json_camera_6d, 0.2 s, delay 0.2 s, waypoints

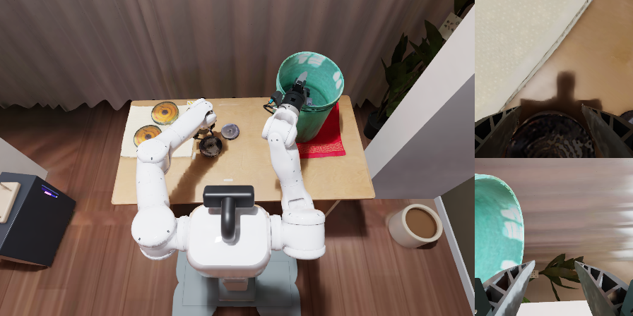R 241 -289 1039, 42 -82 39, -1 -43 -90, 47. L -172 -115 1421, -13 28 95, 79 -55 27, 68. Camera 1238, -2 -47 -88
{"right": {"position": [0.241, -0.289, 1.039], "rotation": [-0.907, -0.376, 0.190, -0.010, -0.432, -0.902], "gripper": 0.047}, "left": {"position": [-0.172, -0.115, 1.421], "rotation": [-0.600, -0.787, 0.145, 0.789, -0.551, 0.272], "gripper": 0.068}}

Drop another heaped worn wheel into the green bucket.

{"right": {"position": [0.249, -0.200, 1.053], "rotation": [-0.984, -0.174, 0.036, 0.008, -0.246, -0.969], "gripper": 0.046}, "left": {"position": [-0.172, -0.101, 1.446], "rotation": [-0.591, -0.793, 0.148, 0.795, -0.541, 0.273], "gripper": 0.068}}
